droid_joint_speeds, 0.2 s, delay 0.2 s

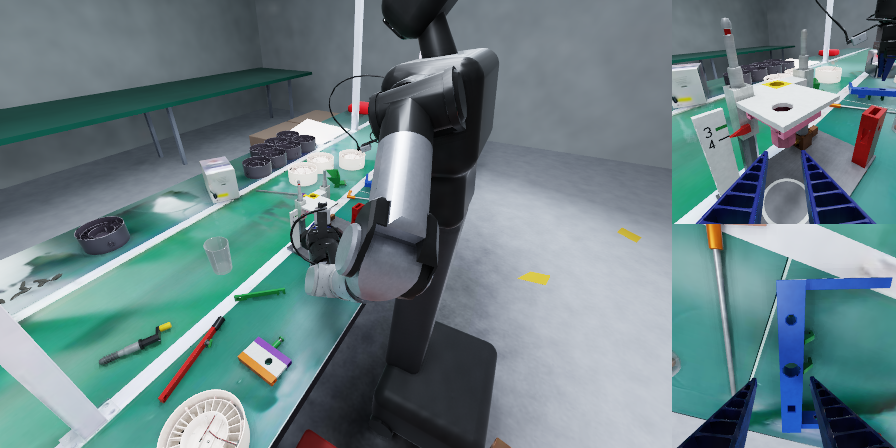R joints -11 -77 20 -116 -70 80 -77, 248 -377 95, 1 2 -100, 35 -94 -2, 51. L joints 13 57 -40 -100 9 -41 76, 256 133 130, 61 -79 -4, -79 -61 -1, 32. Camera -163 769 644, 41 -72 -56, -87 -50 0

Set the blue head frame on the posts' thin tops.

[0.00, 0.01, 0.04, 0.04, 0.06, -0.02, -0.07, 0.50, 0.00, 0.00, 0.00, 0.00, 0.00, 0.00, 0.00, 0.70]
